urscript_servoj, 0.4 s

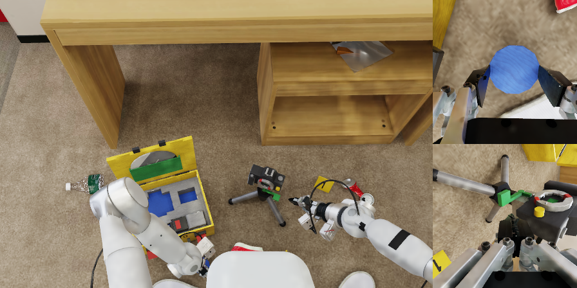R joints -11 24 -59 94 -39 12 -4, 473 -201 227, 49 56 -67, 35 58 74, 0. L joints 162 70 -55 -97 -109 1 -28, 273 127 50, 9 -10 -99, -76 -65 0, 60. Camera -8 50 1581, 47 1 -88, 0 -100 -1
servoj([-0.1847, 0.4145, -1.0361, 1.6430, -0.6874, 0.2055, -0.0646]) # right
rq_move(255) # right
servoj([2.8306, 1.2273, -0.9636, -1.6964, -1.9069, 0.0235, -0.4924]) # left
rq_move(100) # left

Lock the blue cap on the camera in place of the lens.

servoj([2.8225, 1.2247, -0.9643, -1.7095, -1.9097, 0.0266, -0.4971]) # left
rq_move(157) # left
